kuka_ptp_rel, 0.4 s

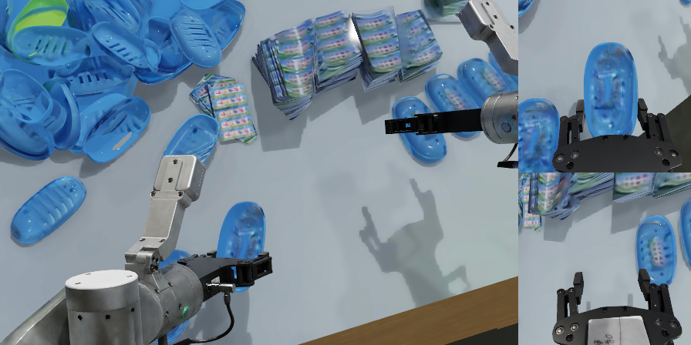R joints 27 65 -38 -104 112 41 -32, 481 -256 95, 53 33 -78, 4 -93 -36, 64. L joints -34 43 57 -120 -107 41 47, 371 17 86, 37 -51 -77, -41 -84 36, 59. Camera 119 64 816, 44 -13 -89, -28 -96 0

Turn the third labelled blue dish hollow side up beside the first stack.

R: PTP_REL {A1 4.12, A2 -2.55, A3 -3.07, A4 1.65, A5 -4.28, A6 4.84, A7 -7.29}
R: GRIP(63.8)
L: PTP_REL {A1 -1.70, A2 -5.67, A3 4.39, A4 -0.69, A5 -0.01, A6 2.74, A7 14.04}
L: GRIP(17.8)
